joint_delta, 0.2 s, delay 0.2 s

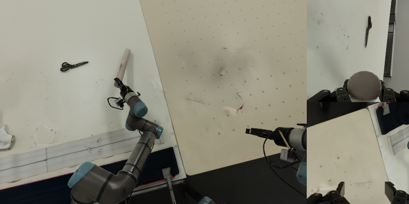R joints 41 -101 97 -84 -65 -29, 447 -493 372, 30 30 -91, 29 88 38, 75. L joints 54 -29 63 -169 -38 50, 918 114 121, 82 39 -43, 37 22 90, 51. Camera 424 -1 1175, 29 -8 -95, -18 -98 3

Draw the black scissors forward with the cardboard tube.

R500500500500500500499 L583458451606507608460
